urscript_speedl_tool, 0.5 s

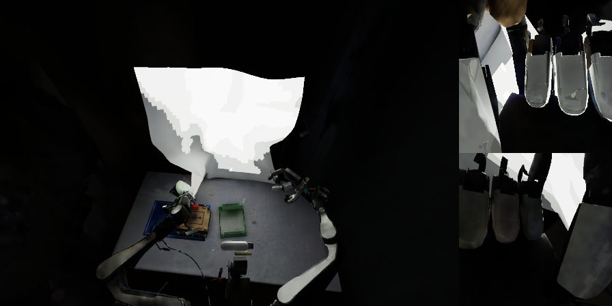R 232 940 579, -91 -35 -24, 25 -1 -97, 40, tips 43 105 70, 46 39 77, 26 76 6, 41 75 -7, 54 72 -21. L -258 963 475, 2 100 -2, 4 2 100, 18, tips 43 -93 68, 44 -48 68, 25 -71 7, 30 -78 -18, 50 -69 -22. Camera 1209, 0 77 64, 100 -1 0

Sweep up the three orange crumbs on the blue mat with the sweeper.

speedl(in_tool([0.000, 0.000, 0.000, 0.00, 0.00, 0.00]), a=5) # right
rq_move(135) # right
set_thumb([0.000, 0.000, 0.000]) # right
set_index([0.000, 0.000, 0.000]) # right
set_middle([0.000, 0.000, 0.000]) # right
set_ring([0.000, 0.000, 0.000]) # right
set_little([0.000, 0.000, 0.000]) # right
speedl(in_tool([-0.025, -0.002, 0.001, 0.00, 0.00, 0.00]), a=5) # left
rq_move(255) # left
set_thumb([0.000, 0.000, 0.000]) # left
set_index([0.000, 0.000, 0.000]) # left
set_middle([0.000, 0.000, 0.000]) # left
set_ring([0.000, 0.000, 0.000]) # left
set_little([0.000, 0.000, 0.000]) # left
